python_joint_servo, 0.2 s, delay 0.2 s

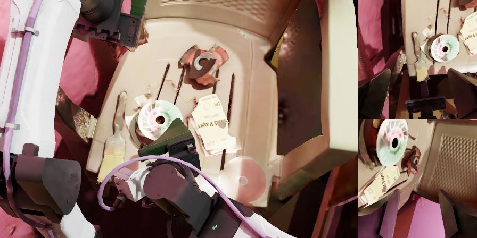R joints 62 63 24 6 32 -69, 240 19 141, 80 38 -46, 43 17 89, 59. L joints -3 104 117 -79 3 6, 373 154 266, 40 -8 -91, -18 -98 0, 87. Camera 13 1 801, 37 3 -93, 7 -100 0
right.servo_j([1.083, 1.100, 0.418, 0.101, 0.558, -1.206])
right.gripper.move(0.059)
left.servo_j([-0.058, 1.812, 2.043, -1.387, 0.049, 0.110])
left.gripper.move(0.087)

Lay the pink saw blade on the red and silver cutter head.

right.servo_j([0.822, 0.874, 0.822, -0.857, 0.341, -1.184])
right.gripper.move(0.060)
